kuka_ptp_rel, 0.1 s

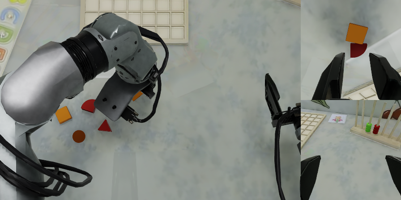R joints 5 -16 -24 -34 17 34 30, 275 -232 110, 93 19 -32, 20 -98 -1, 82. L joints -103 25 -105 33 41 -63 -31, 272 33 33, 0 0 -100, 60 80 0, 31. Camera 151 5 686, 13 1 -99, 3 -100 0

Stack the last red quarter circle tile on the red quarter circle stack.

L: PTP_REL {A1 0.40, A2 -0.30, A3 -0.12, A4 0.41, A5 0.61, A6 0.21, A7 0.49}
L: GRIP(29.3)
